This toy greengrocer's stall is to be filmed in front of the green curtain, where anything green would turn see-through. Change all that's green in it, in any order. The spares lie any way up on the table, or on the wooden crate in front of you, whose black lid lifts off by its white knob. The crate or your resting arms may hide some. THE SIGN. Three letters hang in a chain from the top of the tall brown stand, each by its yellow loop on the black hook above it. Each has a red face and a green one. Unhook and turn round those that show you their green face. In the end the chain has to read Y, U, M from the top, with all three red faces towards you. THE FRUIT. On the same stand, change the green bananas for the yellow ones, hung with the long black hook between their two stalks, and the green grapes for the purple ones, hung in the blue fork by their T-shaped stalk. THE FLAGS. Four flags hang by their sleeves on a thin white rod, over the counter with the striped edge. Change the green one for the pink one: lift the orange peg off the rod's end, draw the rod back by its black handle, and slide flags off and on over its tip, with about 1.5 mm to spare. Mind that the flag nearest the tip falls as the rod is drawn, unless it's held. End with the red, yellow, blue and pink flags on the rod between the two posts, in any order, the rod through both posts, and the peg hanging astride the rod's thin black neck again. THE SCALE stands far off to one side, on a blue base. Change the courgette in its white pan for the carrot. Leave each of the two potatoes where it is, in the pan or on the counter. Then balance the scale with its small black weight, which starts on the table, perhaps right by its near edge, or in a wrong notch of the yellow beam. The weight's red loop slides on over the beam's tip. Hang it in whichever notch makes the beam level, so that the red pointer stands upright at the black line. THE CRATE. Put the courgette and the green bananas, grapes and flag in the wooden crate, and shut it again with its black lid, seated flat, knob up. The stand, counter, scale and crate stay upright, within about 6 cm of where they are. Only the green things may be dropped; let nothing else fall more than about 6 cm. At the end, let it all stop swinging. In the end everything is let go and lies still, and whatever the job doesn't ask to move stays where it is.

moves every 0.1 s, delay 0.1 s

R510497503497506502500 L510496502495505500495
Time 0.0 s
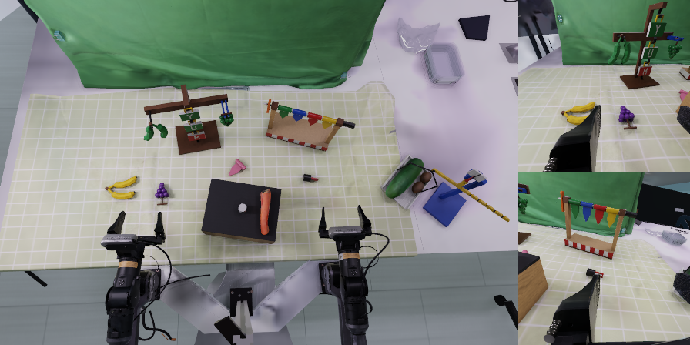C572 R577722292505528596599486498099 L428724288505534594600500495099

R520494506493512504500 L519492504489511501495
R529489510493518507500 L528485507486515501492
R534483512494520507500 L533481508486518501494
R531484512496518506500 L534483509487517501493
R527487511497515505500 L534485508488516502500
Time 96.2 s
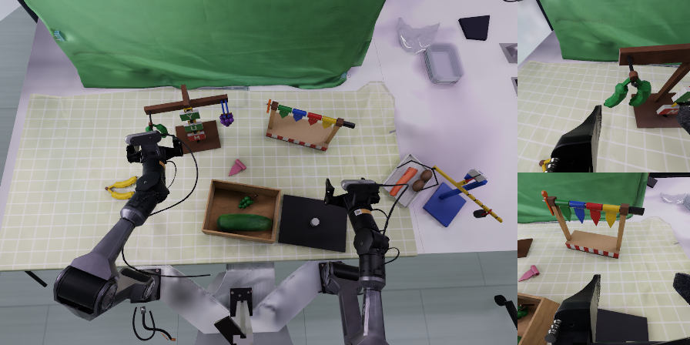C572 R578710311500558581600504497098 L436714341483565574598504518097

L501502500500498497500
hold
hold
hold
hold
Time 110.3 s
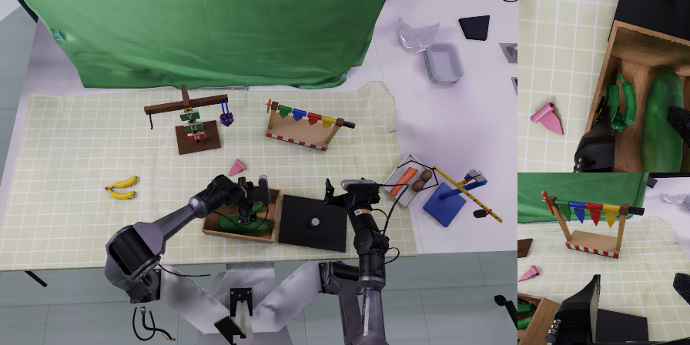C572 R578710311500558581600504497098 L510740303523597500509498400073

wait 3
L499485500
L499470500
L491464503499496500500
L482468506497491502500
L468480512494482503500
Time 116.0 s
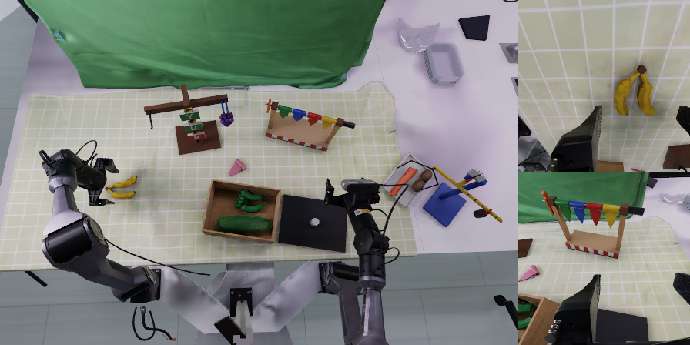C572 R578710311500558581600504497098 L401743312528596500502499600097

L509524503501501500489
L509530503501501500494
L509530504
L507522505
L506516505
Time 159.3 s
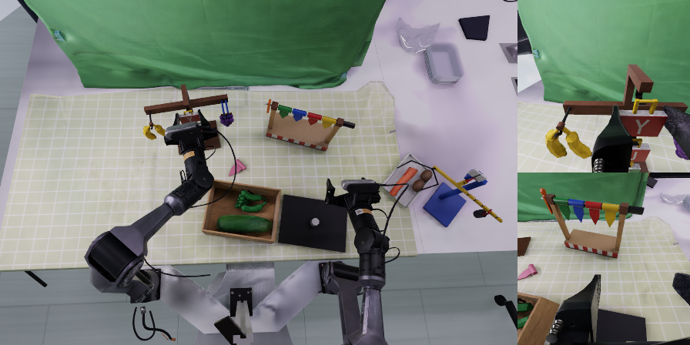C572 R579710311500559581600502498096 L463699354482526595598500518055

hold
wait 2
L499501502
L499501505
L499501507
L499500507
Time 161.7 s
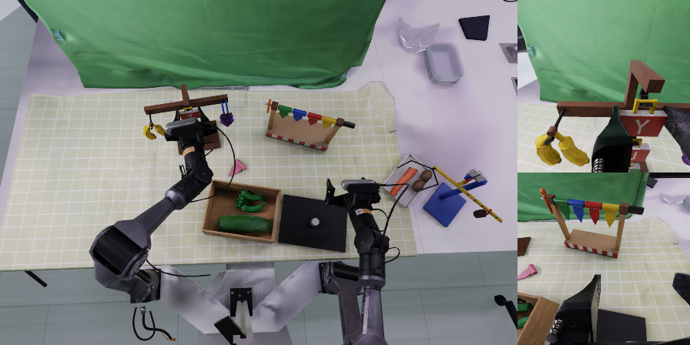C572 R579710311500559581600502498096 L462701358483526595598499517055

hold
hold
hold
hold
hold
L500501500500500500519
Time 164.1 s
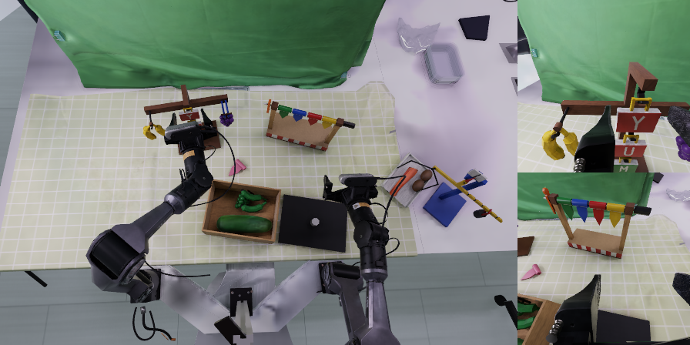C572 R576710315497562578600504500096 L463699354483525595598499517073

R479506528488496501500 L492492481500502498500
R475506534487497501500 L489492481500503498500
R484505523491498500500 L493495486499502498500
R483507522492499499500 L489495492499505498506
R478508525492499498500 L483493496499507497506
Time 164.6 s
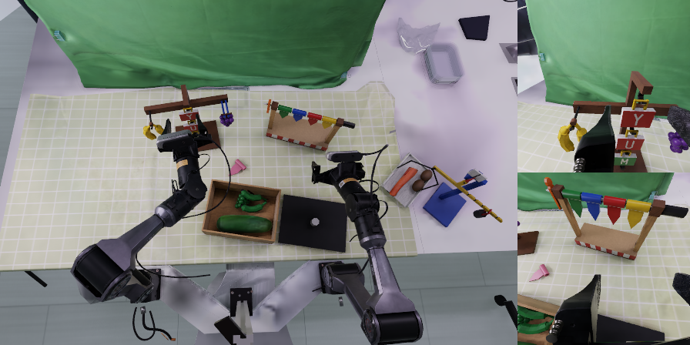C572 R568712326493573568600506504096 L460694348485523596599496516075

R473509531492499498500 L477491497499509497500
R482507522494500498500 L486493498500508497500
R480508521495500497495 L483496492499509498507
R475510523496500497495 L477498486497510499507
R470511527496500496500 L470497481496511499500
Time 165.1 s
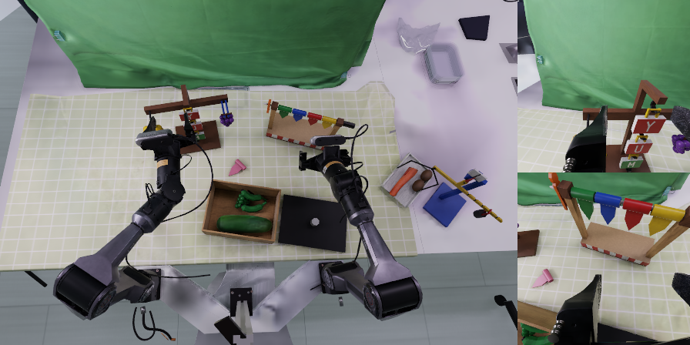C572 R558715337494578562600504505092 L449690346496523597600492506085

R480508519497500497500 L480499486497509499500
R478508518498500497500 L483506481495508501506
R474510520498500496500 L482512475493507502506
R467511524498501496500 L477515469491507502500
R477509516499501496500 L485512478493506501500
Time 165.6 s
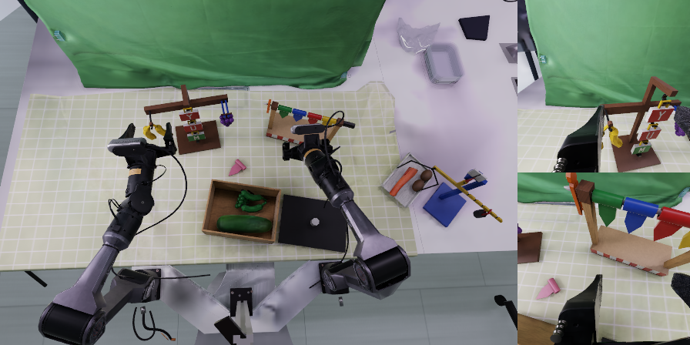C572 R546718346497580560600500505092 L437689338504527596600494498091

R477509514500501497500 L487517476492505502505
R472509515501501496500 L486522472490503502505
R467511519502501496500 L482527467488503503500
R475508514501501497500 L489521476491502501500
R475509512502500497500 L490523475490502502500
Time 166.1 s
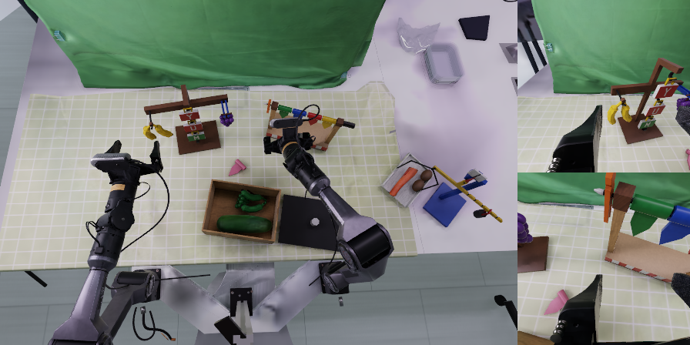C572 R535722351499579561600497505092 L430693328506536593600496496096

R470510512503500497500 L489526472489501502500
R464511514503501497500 L485531467487500503500
R473508510502501497500 L491524475490500502500
R474508509503500498494 L492525476490499501500
R469509508504500498494 L491528474489498500500
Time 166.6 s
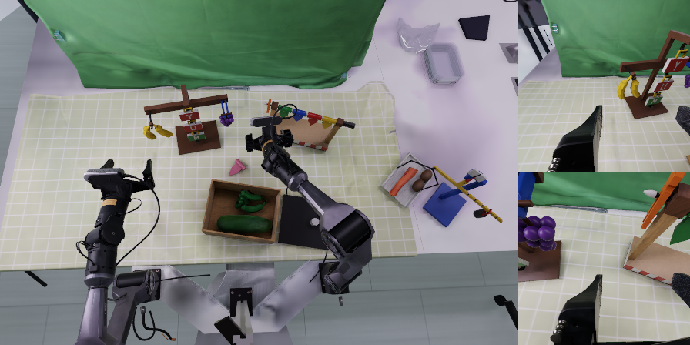C572 R522726355500577564600495506091 L425700318503548588600500496096

R463511510505500498500 L489533469487497501500
R472508506504500498500 L493525477490499500500
R473508505505500498500 L495522482491499500500
R469508504505500499500 L496520485491499499500
R462510505506500499500 L496522483491498498500
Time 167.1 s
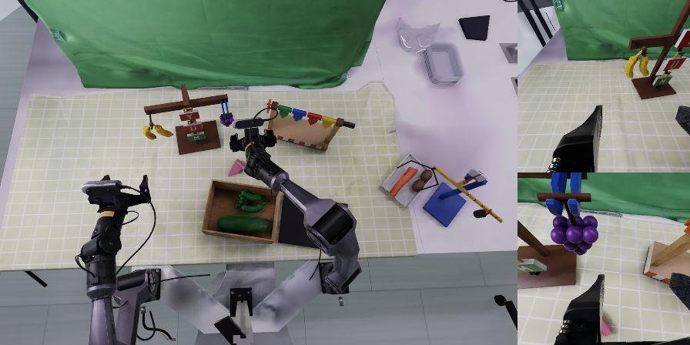C572 R509730358499573568600495507087 L421708309499558582600502500096

R458511502507499500500 L498518487493498498500
R457511500508499500500 L501512492495499498500
R458510499508499500500 L502507495497500498500
R473506500506500500500 L503506496
R473505498506500500500 L504505497
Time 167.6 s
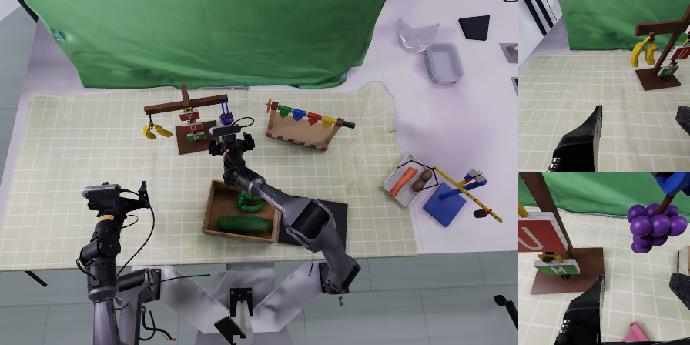C572 R491735357495567574599496510087 L419711306498563578600501502096

R469506497506500501500 L504504497
R463508496508499502500 L503504498
R461508492508498502500 L502503498
R466506492507498502500 L501502499
R472503494506499502500
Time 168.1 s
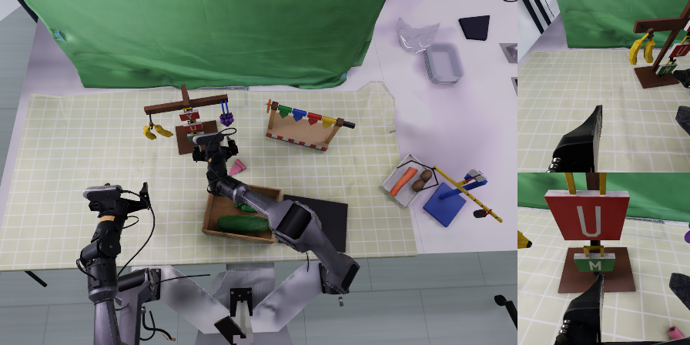C572 R478739354490562578599499513087 L420712306499564577600500501096

R478501495506500502500
R484501497505500501500
R487499497505500501500
R489498497504500501500
R491497498504501501500
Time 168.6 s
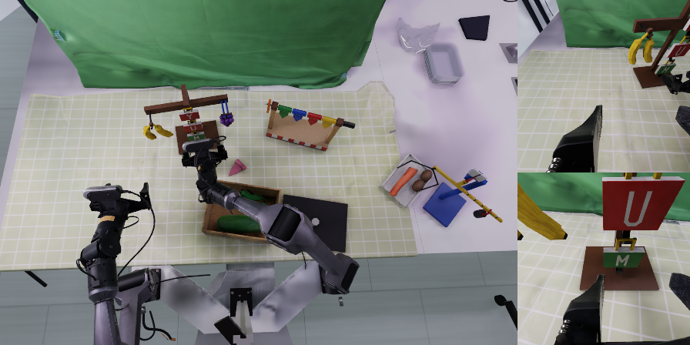C572 R469741351486558581599502516087 L420713306499564577600500501096

R491497498504501500500
R492497498504501500500
R492497498504500500500
R494497498504500500500
R496497499503501500500
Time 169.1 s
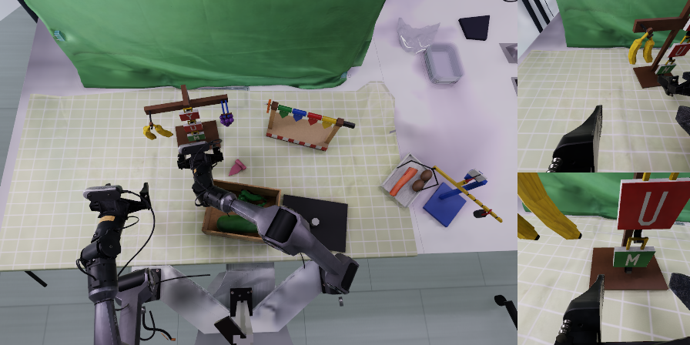C572 R466740350484555582598504517087 L420713306499564577600500501096

R498497500
R499498501
hold
hold
hold
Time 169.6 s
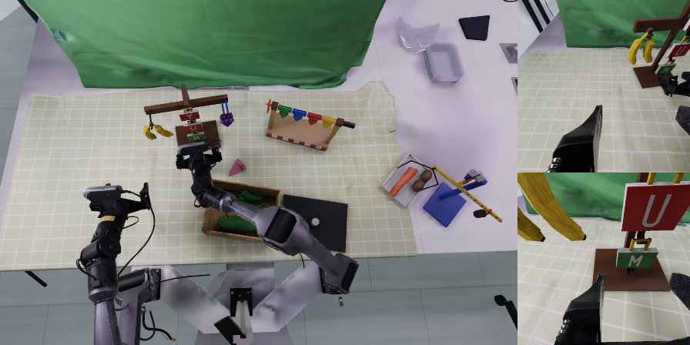C572 R465740350483554582598505517087 L420713306499564577600500501096

hold
hold
hold
hold
hold
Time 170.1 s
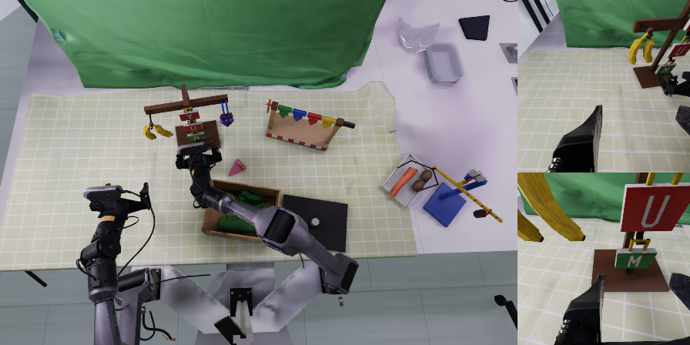C572 R465740350485553583599504516087 L420713306499564577600500501096

hold
hold
R501509511500501499487
R502517522500502498487
R501518525500501498494
R503515526
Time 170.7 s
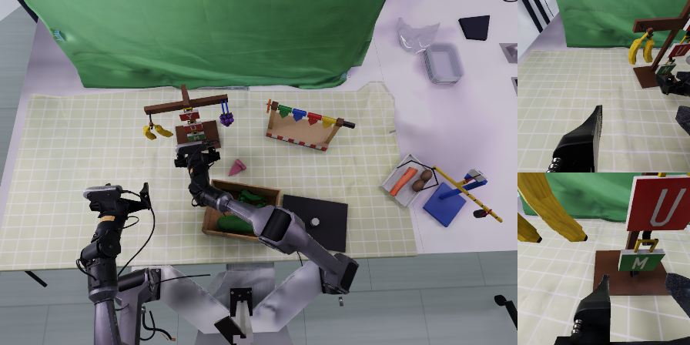C572 R464742353485553584599503515075 L420713306499564577600500501096

R501508521
R499502515500500501500
R498500508
R498501504
R499501502
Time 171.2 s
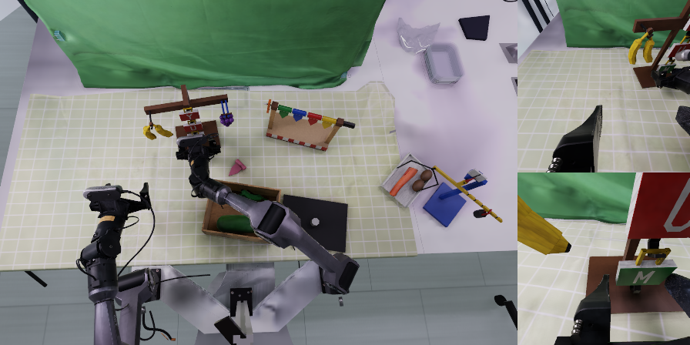C572 R464745359487552585599502513075 L420713306499564577600500501096

R500501502
R500502502
R500501502
hold
hold
hold
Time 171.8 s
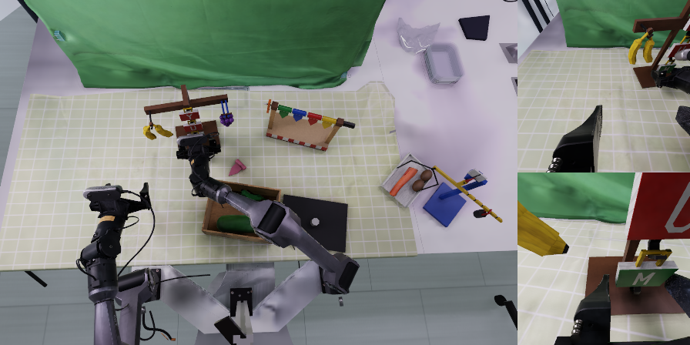C572 R464745360487552584599502514075 L420713306499564577600500501096

hold
hold
R500500500500500500472
R500500500500500500472
R500500500500500500486
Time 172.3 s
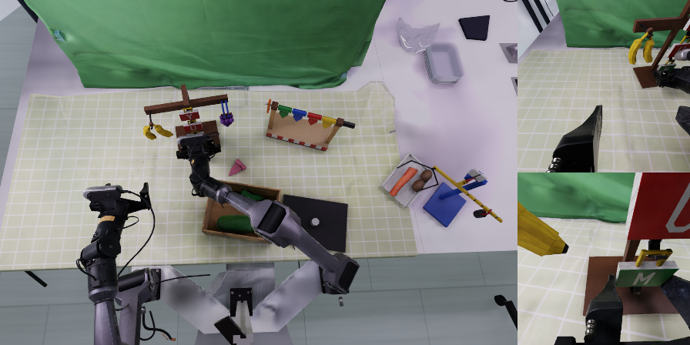C572 R464745360487552584599502514058 L420713306499564577600500501096

R500500500500500500492
R500500500500500500492
R500500500500500500492
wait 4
R500497500
R500494500
R500493499
R499492498
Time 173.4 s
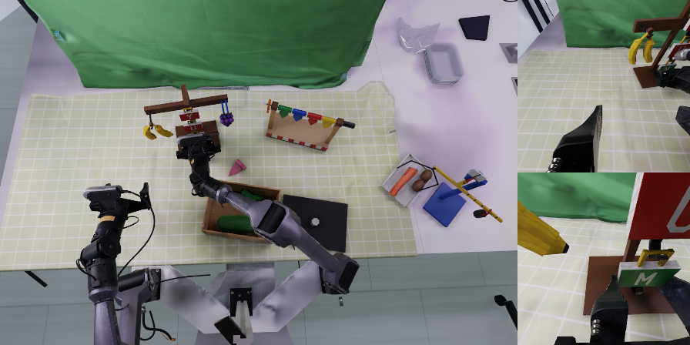C572 R464745360487553584599502514055 L420713306499564577600500501096

R499492498
R498492498
R498492498
R498492499
R498492499
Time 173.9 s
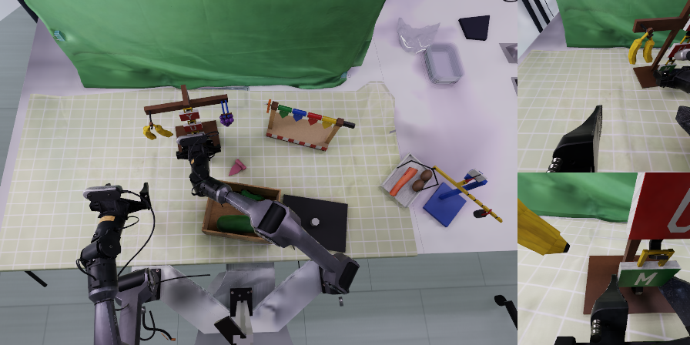C572 R464745360487553584599502514055 L420713306499564577600500501096

R498492499
R499493499
R500495499
R501497500
hold
